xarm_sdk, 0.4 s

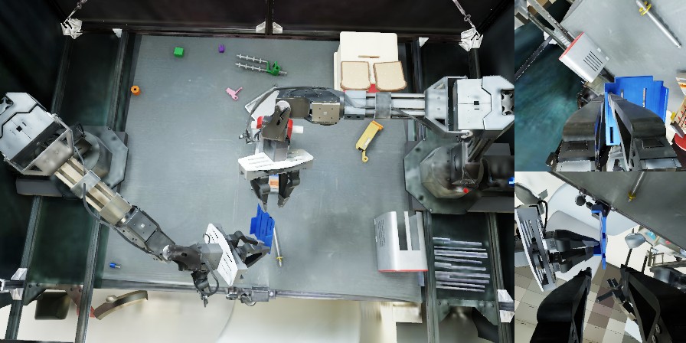R -132 -20 233, -71 6 -70, 29 -88 -37, 32. L -216 -9 176, 8 -83 -56, 64 47 -61, 3. Camera -277 1 1035, 26 2 -97, 4 -100 -1
right.set_servo_cartesian([-132.1, -20.0, 233.1, -152.0, 37.1, 36.3])
right.set_gripper_position(442)
left.set_servo_cartesian([-216.5, -8.7, 176.3, -132.4, 34.4, 158.4])
left.set_gripper_position(40)

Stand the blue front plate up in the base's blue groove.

right.set_servo_cartesian([-139.5, -15.2, 219.4, -152.4, 37.1, 36.0])
right.set_gripper_position(443)
left.set_servo_cartesian([-216.5, -8.7, 176.6, -132.4, 34.4, 158.4])
left.set_gripper_position(0)
